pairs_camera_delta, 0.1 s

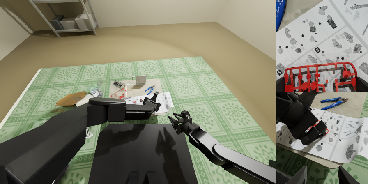R 217 153 488, -38 -34 86, 89 -39 24, 38. L 119 95 658, 25 1 97, 87 43 -23, 82. Base. Camera 645, 0 -50 -86

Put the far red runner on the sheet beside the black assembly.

R: position x=+0 y=+0 z=+0 rotation rx=+0.1 ry=+0.0 rz=+0.0 grip=+1 | L: position x=+1 y=+3 z=+4 rotation rx=+0.0 ry=-0.2 rz=+0.0 grip=-23 | base forward=+0 left=+0 turn_left=+0.0
